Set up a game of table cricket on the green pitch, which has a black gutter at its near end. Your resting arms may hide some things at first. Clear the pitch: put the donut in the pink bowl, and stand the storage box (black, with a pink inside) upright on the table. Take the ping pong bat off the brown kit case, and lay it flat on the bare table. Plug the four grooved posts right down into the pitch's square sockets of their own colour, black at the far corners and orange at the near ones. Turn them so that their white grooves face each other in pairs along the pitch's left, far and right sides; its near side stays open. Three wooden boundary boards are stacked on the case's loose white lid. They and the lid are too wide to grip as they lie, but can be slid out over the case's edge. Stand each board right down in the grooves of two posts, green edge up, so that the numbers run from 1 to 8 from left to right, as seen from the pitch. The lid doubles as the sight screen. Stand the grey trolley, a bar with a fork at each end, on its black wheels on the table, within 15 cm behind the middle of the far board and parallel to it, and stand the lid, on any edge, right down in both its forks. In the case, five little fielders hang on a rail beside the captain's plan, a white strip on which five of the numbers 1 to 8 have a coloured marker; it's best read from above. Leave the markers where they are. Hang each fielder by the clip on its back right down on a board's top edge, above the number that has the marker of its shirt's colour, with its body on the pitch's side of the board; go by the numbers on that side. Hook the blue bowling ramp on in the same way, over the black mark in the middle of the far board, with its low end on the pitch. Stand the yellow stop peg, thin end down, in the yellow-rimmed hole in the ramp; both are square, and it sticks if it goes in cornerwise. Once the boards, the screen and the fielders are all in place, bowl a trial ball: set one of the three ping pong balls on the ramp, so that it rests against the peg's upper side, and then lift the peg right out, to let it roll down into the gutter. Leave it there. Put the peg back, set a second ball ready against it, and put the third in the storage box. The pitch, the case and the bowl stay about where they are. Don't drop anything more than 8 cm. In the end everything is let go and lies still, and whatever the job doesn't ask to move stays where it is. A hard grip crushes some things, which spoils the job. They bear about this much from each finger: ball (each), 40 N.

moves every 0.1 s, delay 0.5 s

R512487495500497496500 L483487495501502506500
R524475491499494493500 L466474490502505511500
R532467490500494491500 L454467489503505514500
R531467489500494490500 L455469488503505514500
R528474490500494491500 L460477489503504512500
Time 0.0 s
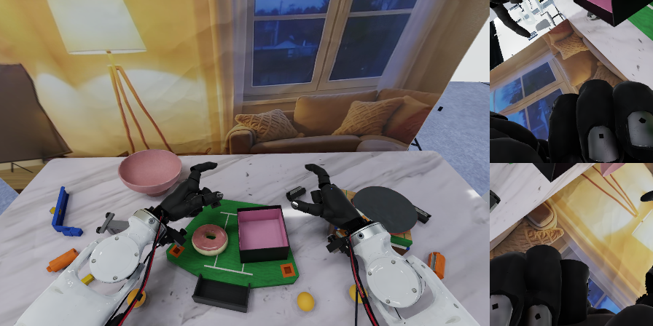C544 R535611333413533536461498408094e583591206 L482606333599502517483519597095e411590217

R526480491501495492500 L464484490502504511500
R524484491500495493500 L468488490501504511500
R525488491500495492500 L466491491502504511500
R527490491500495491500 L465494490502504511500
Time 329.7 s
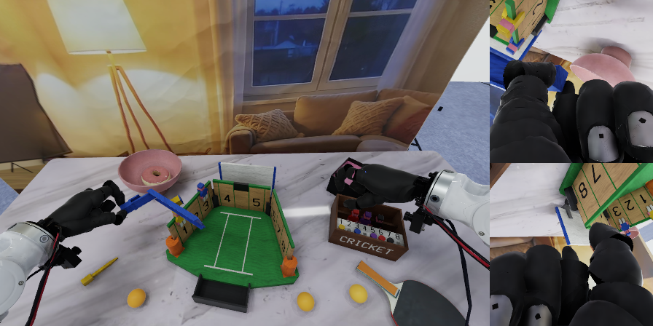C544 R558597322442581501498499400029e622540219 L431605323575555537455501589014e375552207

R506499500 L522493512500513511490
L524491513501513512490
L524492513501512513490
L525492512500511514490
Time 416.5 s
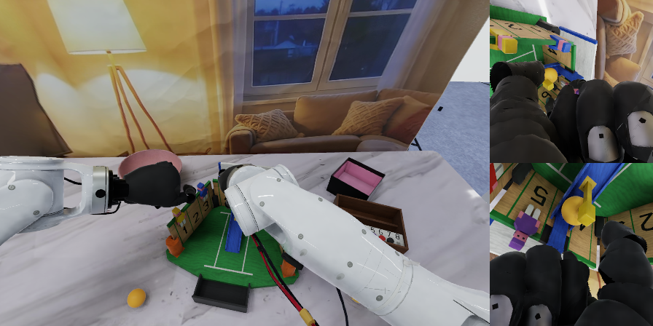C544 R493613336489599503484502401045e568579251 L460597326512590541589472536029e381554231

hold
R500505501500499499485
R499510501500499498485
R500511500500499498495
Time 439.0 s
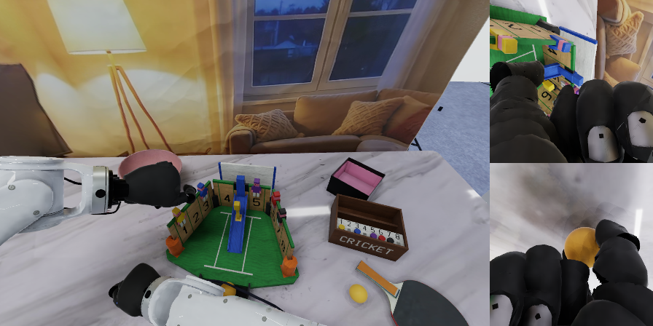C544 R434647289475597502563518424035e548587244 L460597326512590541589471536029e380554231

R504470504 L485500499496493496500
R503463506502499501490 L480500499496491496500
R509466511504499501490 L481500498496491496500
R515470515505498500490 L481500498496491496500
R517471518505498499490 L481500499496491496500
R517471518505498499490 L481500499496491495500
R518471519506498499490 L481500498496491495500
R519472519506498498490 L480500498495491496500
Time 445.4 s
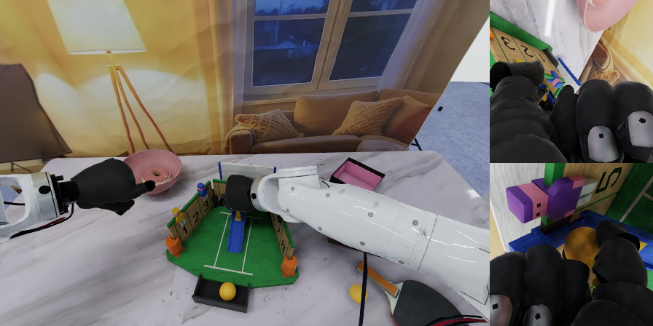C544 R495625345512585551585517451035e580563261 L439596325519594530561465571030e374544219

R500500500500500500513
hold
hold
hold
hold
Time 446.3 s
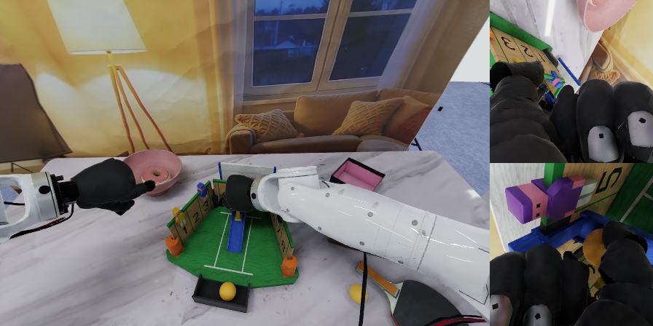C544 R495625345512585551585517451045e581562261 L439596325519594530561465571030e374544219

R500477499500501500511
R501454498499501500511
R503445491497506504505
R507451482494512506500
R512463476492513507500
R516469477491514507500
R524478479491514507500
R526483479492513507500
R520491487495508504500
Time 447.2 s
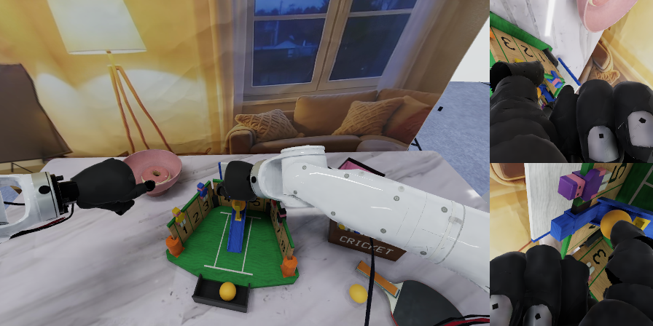C544 R497608340514589543579516441055e586559259 L439596325519594530561465571030e374544219

R520495488496507503500
R527498484494511504500
R527500486494510504500
R526503485494508504500
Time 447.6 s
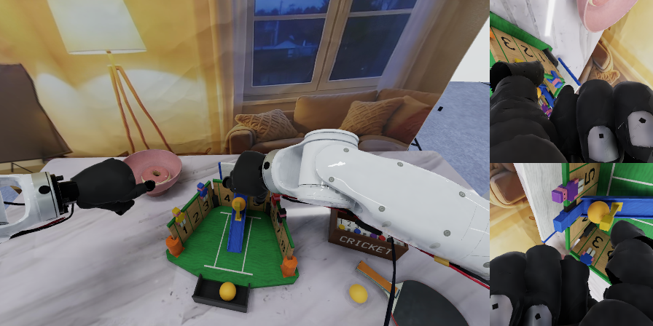C544 R505599331512595528564514424055e594559254 L439596325519594530561465571030e374544219

R530506484494509504500
R532508483494510504500
R531510483494509504500
R530512483495508503500
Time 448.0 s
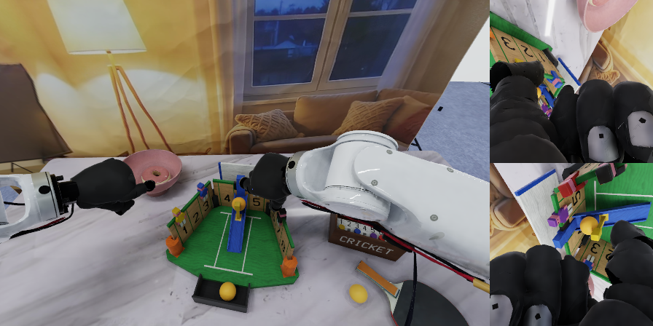C544 R514598326509598519553512416055e602558247 L439596325519594530561465571030e374544219

R531513483495508503500
R519508489496505502500
R519510489496505502500
R523513486496507503500
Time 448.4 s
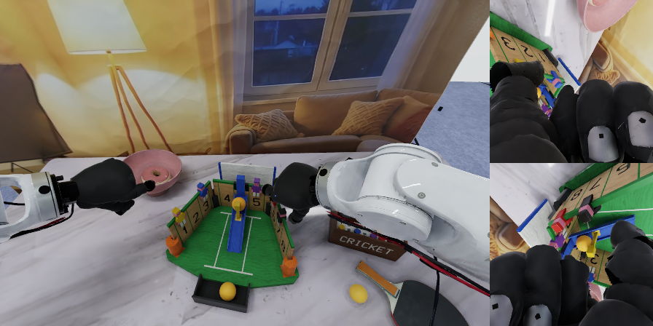C544 R525601319504599509541507409055e609556238 L439596325519594530561465571030e374544219

R531517483495508502500
R519510488496504502500
R518511489497505502500
R522515486496506503500
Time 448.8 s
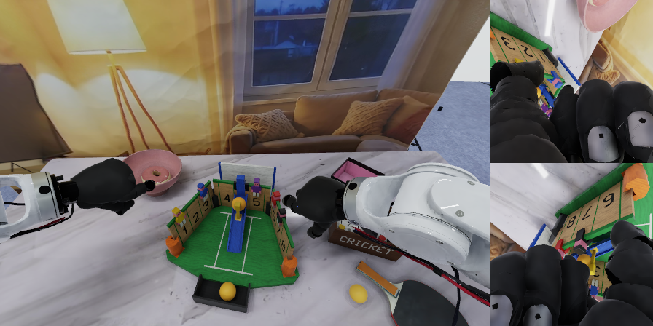C544 R534605314500600503533503406055e615553230 L439596325519594530561465571030e374544219

R528520481494507502500
R518513488497505501500
R518514488497504501500
R521518484496505502500
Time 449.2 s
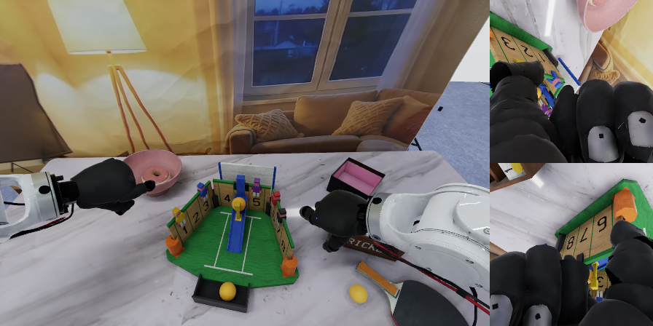C544 R543610309496600498524499403055e619548223 L439596325519594530561465571030e374544219

R528523481494507502500
R518515487496505501500
R517515487496504501500
R519519484496505503500
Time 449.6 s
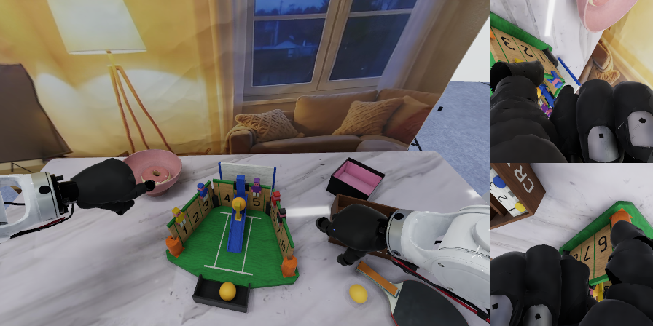C544 R551616303492599494517495402055e621544217 L439596325519594530561465571030e374544219

R524522482495506501500
R517516487496505500500
R511514491498503501500
R509515492498502501500
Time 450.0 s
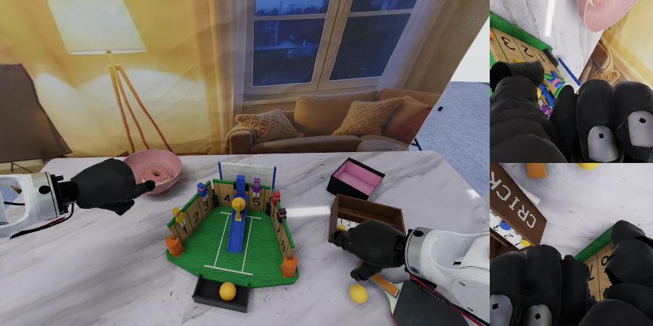C544 R558622298488599489510490401055e623540213 L439596325519594530561465571030e374544219

R509516492498502500500
R506512494498502501500
R504510495
R503508496
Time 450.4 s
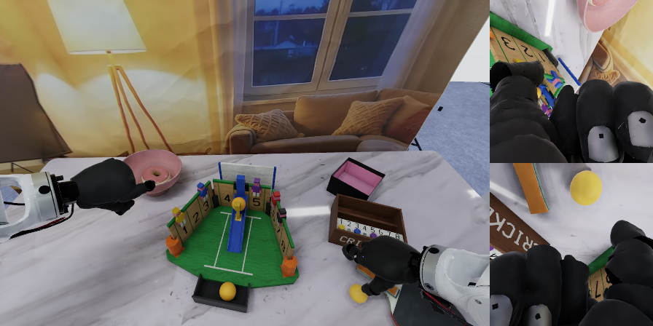C544 R565629293485598486504486401055e623538211 L439596325519594530561465571030e374544219

R502507496499501500500
R502507496
R503506497499501501500
R503506497
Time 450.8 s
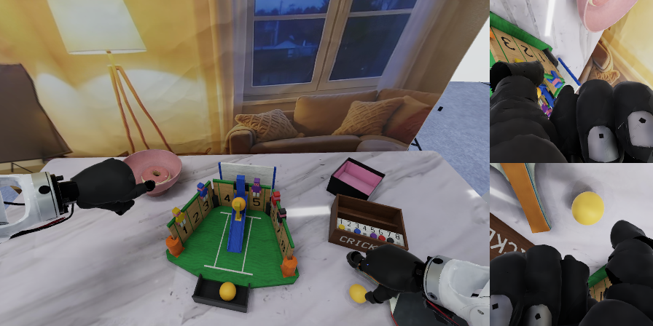C544 R568634291484597484501484401055e623538211 L439596325519594530561465571030e374544219

R501504498
R500501498
hold
hold
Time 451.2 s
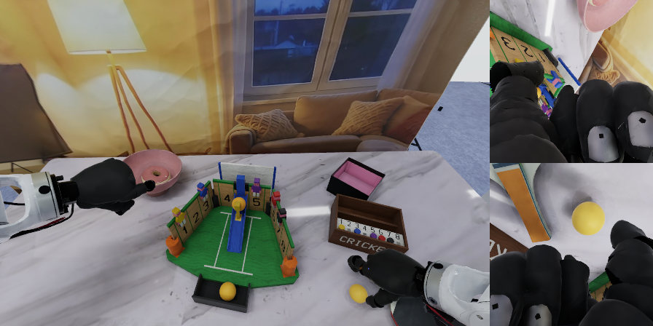C544 R569637289483597483500483401055e623539211 L439596325519594530561465571030e374544219

R499508499
R498514499
R497516498
R499509499
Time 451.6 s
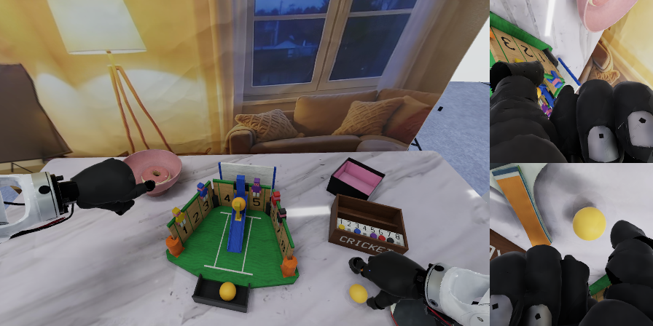C544 R569638289483597483500483402055e623540211 L439596325519594530561465571030e374544219

R499508499
R499508500
R498509499
R499508500
R499508500
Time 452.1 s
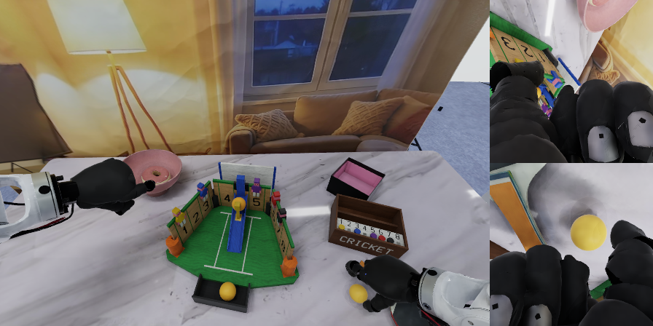C544 R568643289483597483500482402055e622543212 L439596325519594530561465571030e374544219

R499507500
R499505499
R500503499
hold
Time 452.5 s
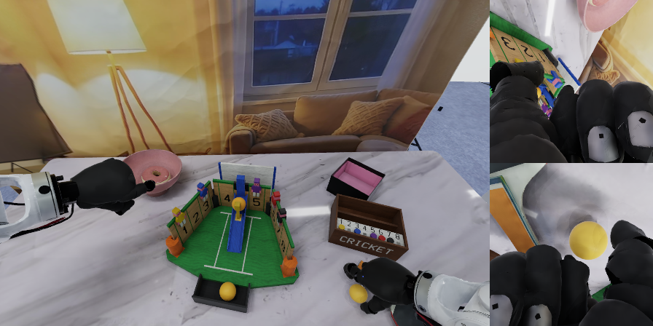C544 R568646289483597483500483402055e622545212 L439596325519594530561465571030e374544219

hold
hold
hold
R500500500500501500460
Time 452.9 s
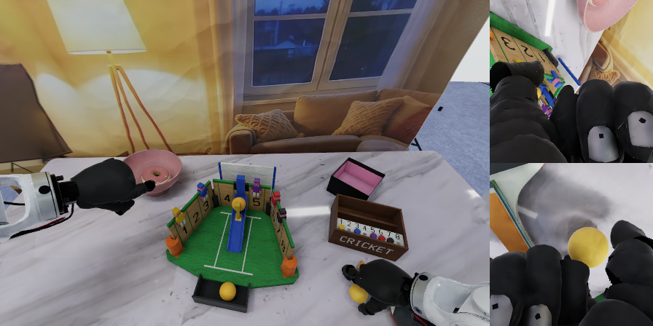C544 R567648289483597483500483402055e621546213 L439596325519594530561465571030e374544219

R500500500500501500460
R499500500500500500469
R499499500500500500469
R499499500500500500469
hold
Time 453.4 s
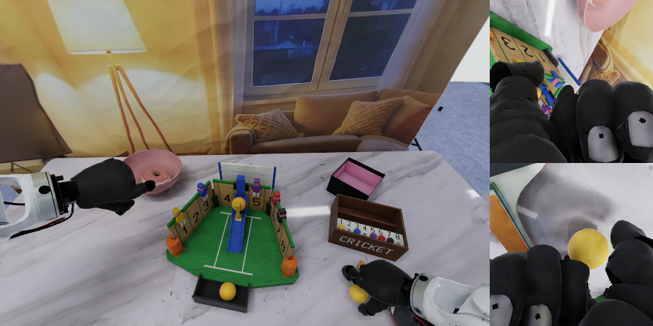C544 R568648289483597483500483402035e621546213 L439596325519594530561465571030e374544219

hold
hold
hold
R502478506
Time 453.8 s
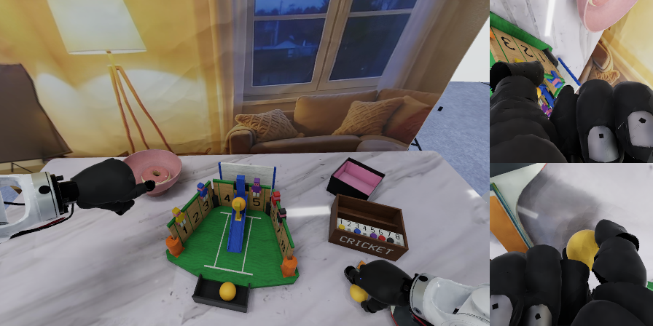C544 R567648289483597483500483402035e621546213 L439596325519594530561465571030e374544219

R504456511501501498490
R508448529504503496490
R510454539505504495490
R511467541506504495490
R510478537505504496490
R509484535504504496490
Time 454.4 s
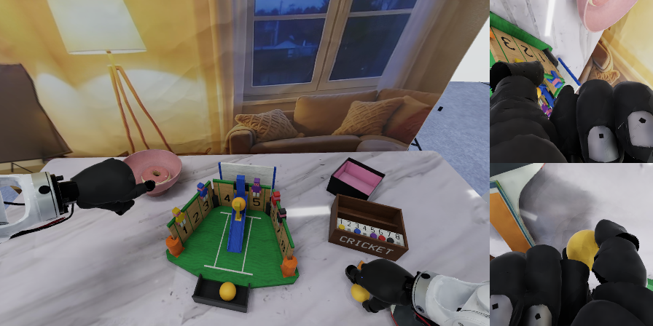C544 R568640290484597482498482402035e622544213 L439596325519594530561465571030e374544219

R506488525503502497490
R506490526503502498490
R509492531504503496490
R511489537505504496490
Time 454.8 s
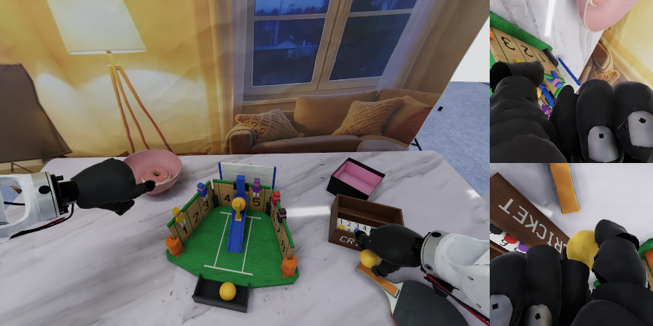C544 R573627304490599488492487401035e622540214 L439596325519594530561465571030e374544219

R506492525503503498490
R507493526503503497490
R509494531503504496490
R510491537504505496490
